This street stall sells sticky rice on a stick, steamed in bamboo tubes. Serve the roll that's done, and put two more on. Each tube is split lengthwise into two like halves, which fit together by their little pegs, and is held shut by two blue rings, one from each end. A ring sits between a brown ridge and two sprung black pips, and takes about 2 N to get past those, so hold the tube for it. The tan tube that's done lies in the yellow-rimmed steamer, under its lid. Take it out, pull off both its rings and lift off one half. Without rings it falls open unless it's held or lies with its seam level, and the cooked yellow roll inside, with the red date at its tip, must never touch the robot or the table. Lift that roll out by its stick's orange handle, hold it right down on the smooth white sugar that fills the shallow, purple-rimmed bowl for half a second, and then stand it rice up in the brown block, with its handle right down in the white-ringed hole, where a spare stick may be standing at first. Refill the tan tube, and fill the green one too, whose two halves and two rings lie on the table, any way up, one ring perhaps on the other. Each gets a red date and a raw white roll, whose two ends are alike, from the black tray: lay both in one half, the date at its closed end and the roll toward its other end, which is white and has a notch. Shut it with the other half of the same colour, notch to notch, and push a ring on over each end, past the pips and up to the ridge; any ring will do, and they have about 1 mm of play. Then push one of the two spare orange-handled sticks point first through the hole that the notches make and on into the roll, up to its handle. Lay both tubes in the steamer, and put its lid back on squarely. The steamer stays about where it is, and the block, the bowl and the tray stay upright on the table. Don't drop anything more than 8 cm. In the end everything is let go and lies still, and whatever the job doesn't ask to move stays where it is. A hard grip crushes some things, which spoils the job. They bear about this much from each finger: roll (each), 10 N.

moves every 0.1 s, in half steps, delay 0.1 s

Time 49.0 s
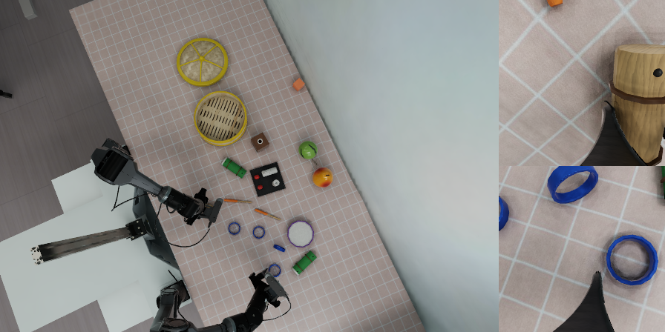C583 R525792175535586537567504426059 L454796240500600500463500407037

L499490502500500500504
L499484502
L497476501
L498460499
L500448500
L503444499
L503448499
L501462498
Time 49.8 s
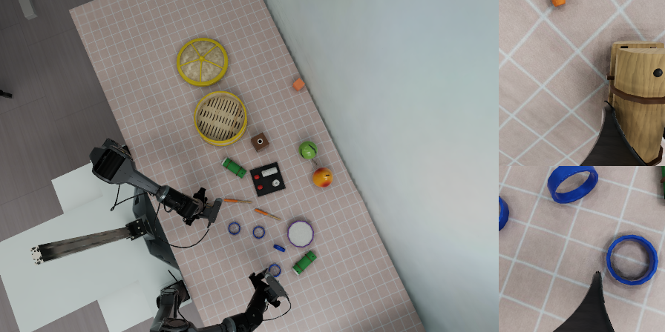C583 R525792175535586536567504426059 L454791241499600500463500407037

L501472498
L503478499
L503480499
L503480499
L504480497
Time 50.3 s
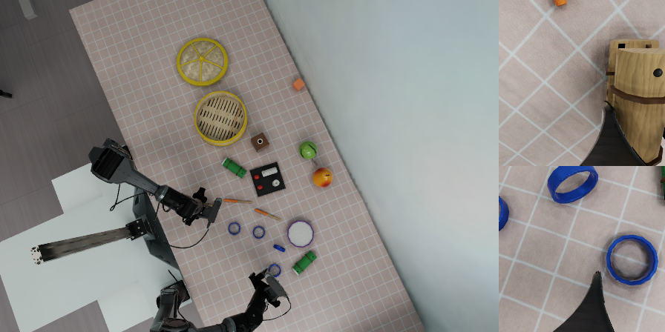C583 R525792175535586536567504426059 L454789241499600500463500407037

L503484499
L501490498
hold
hold
hold
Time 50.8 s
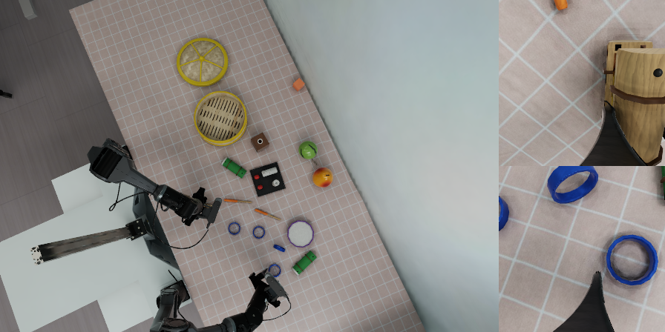C583 R525792175535586536567504426059 L454787241500600500463500407037

hold
R494498512503502504500 L499498511500498500500
R488496523505504507500 L498498521501496503500
R467490551511510517500 L492492550501488503500
R448488575516516526500 L488490577502480505500
R423488598517522540495 L479486606504472506500
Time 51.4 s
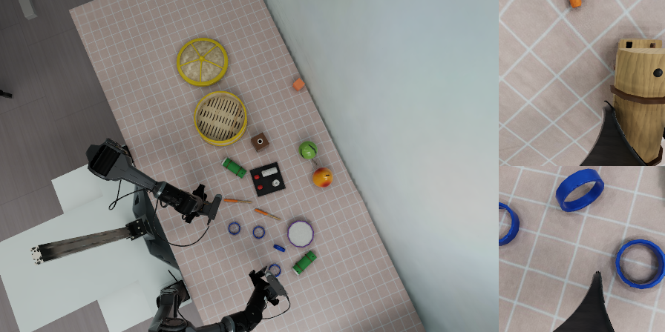C583 R523789180533586539562512422059 L455785247501600499469500405037

R405492611517526549495 L473482623504468506500
R389496616512528556490 L464480636502462505500
R380496616509530556492 L459480641502458505500
R374498610500530556491 L452480642500454504500
R372498605494530555494 L448480640500452504500
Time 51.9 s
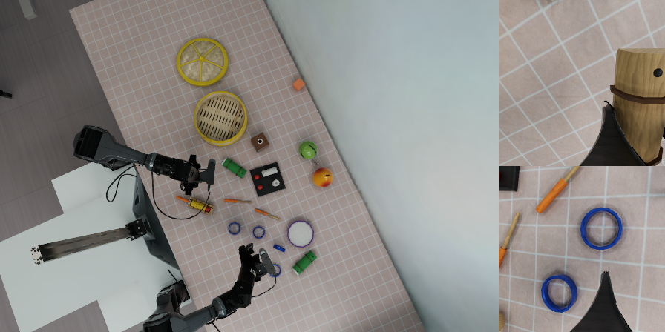C583 R502786205510590543537537415045 L450778275500600500497500400037

R371502598486530554491 L441482636499450502500
R373500594480530548493 L439482633500448500500
R371500589475530541491 L439486619500450500500
R369506584470532536494 L442488605498454499500
R370512577466534532494 L454494573499466502500
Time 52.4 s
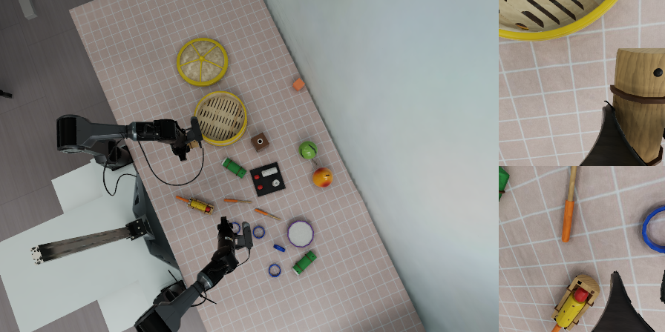C583 R476784226489594532507533406031 L439772303502600501534500406037

R371514571462536526500 L466500545499478502500
R371514567461538518500 L479506519499490502500
R371514562461540511500 L486508506
R381518551464542504500 L491510500
R392520544466540501500 L492510498
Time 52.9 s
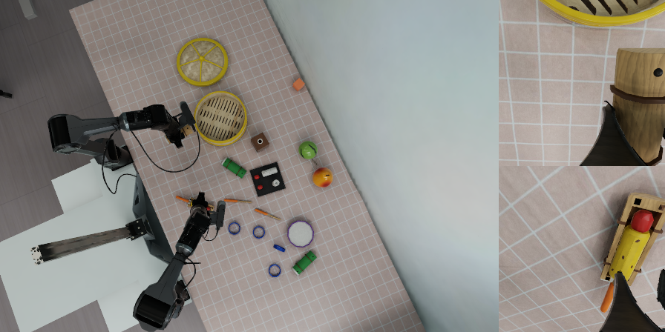C583 R449784242484598514478510403028 L436771309503600501543500410037

R423520528474532498500 L493510496
R447518516481522497500 L495510497
R474516502488512496500 L496508498
R490514497492504498500 L498504499
R496514494494500499500
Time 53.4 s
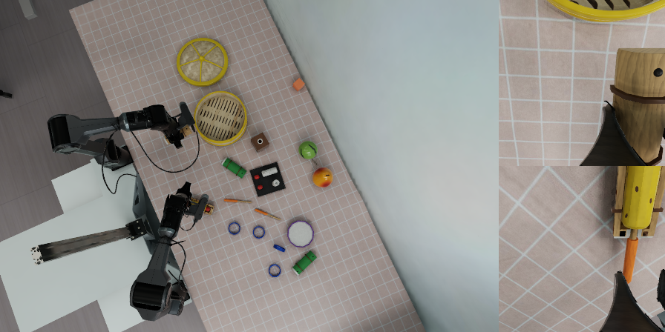C583 R438785247486599507463502407028 L435772309502600500543500410037

R496514494494498499500
R496514494494498499500
R496514494494498499500
R498510495
R497506496
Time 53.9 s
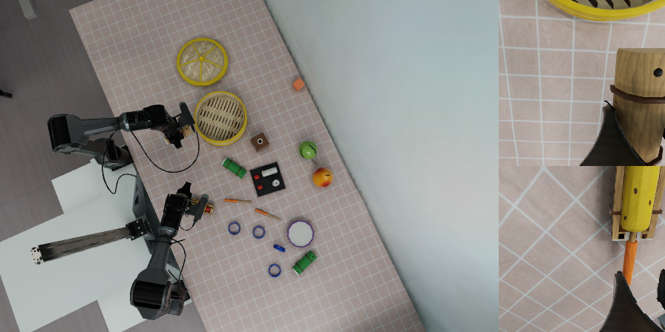C583 R438787247486599505464500407028 L435772309502600500543500410037

hold
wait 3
R499510502
R496522503502498501500
R494542504
R494558504
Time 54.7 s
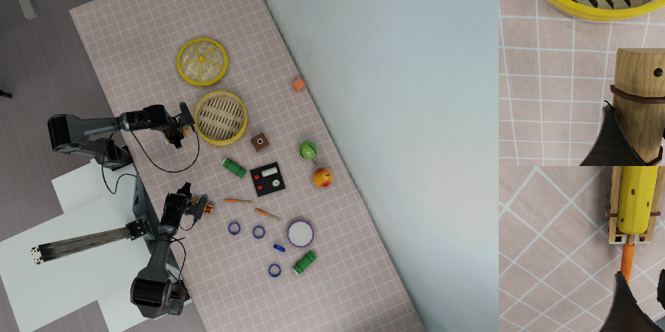C583 R438789246487599503464498407028 L435772309502600500543500410037

R493558505
R493552505
R493536505
R494524504
R494512504
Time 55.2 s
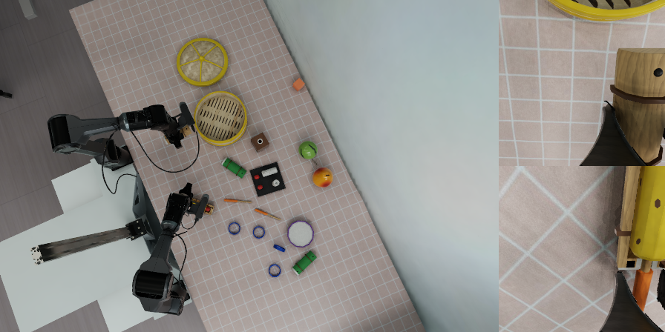C583 R437799246488599503465499406028 L435772309502600500543500410037

R495508502
R495504502
R495504502
R495504502501502503473
R495504502501502503473
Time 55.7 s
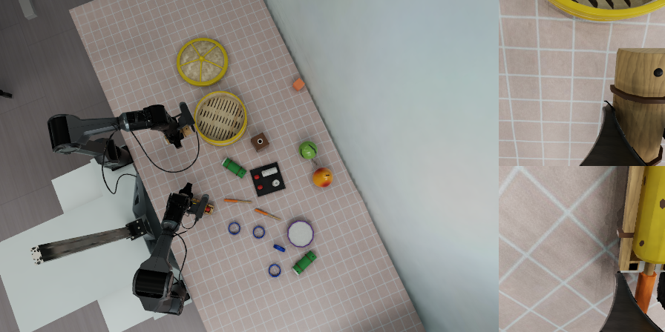C583 R437799246487599503465499406013 L435772309502600500543500410037

R496504500501502503488
R498504499502500501492
R498502499502500501492
R498502499500500500492
hold
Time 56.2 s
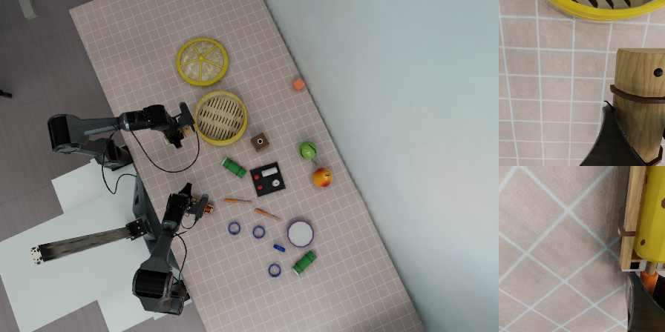C583 R437799247487599504465500406009 L435772309502600500543500410037

hold
R500498500
R501492498
R501484498
R501476498
R500464500
R500454500
R510440503501504498492
R521430504504506497492
R548434507507514495492
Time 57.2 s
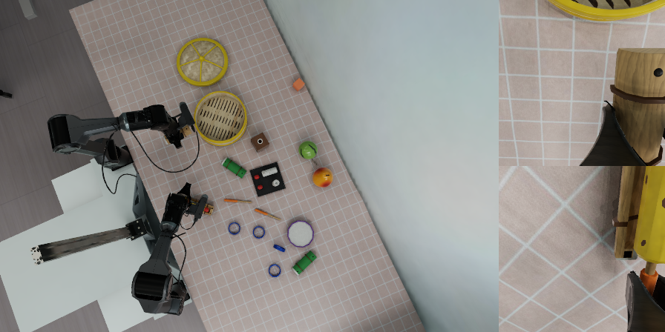C583 R436795246486599503464498407009 L435772309502600500543500410037

R574442509510522494492
R612454510514532491492
R636460507514538489492
R656466503515542488492
R667468503515544483492
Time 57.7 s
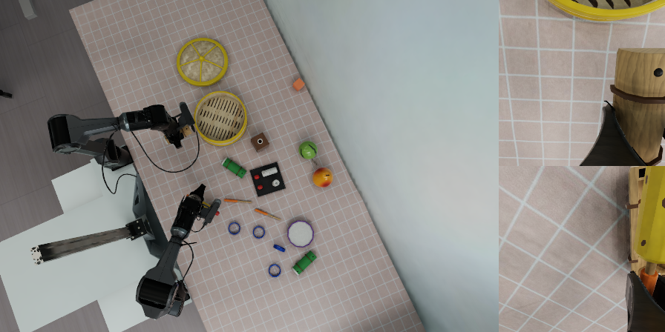C583 R455789247489599511445504417009 L435772309502600500543500410037

R673470501516544481492
R675474496516544481492
R675480488514542482492
R676482482512540481492
R674482477512538481492
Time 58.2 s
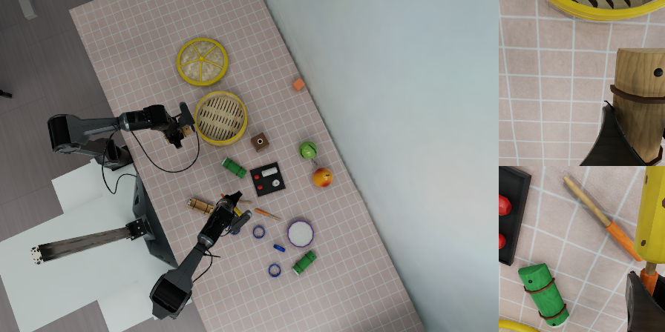C583 R488787246503597522423516438009 L435772309502600500543500410037

R674482472510538480492
R672484467511536479492
R672486463511536479492
R670486457509534478492
R668486454509532478492
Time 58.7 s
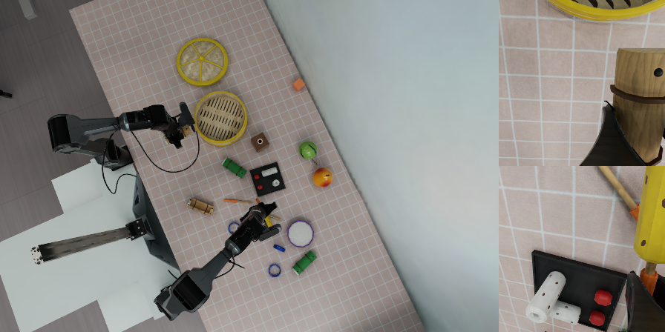C583 R521789240518595526412528462009 L435772309502600500543500410037

R655488452507528477492
R642488451506526479492
R605486462505520482492
R577484472503514486492
R547478484502506487492
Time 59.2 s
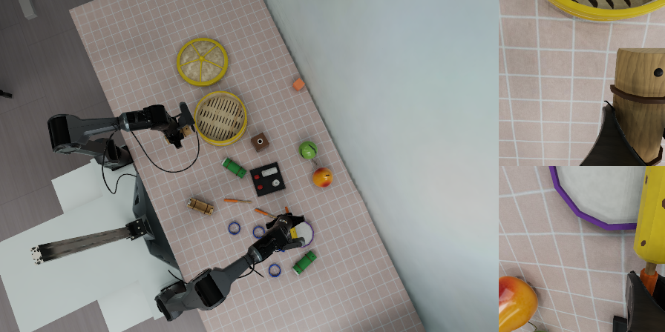C583 R544792232530592526409536479009 L435772309502600500543500410037

R530476490501502489492
R522474493500502491492
R520476492499500493492
R520476492499500493492
R520476492497500492492
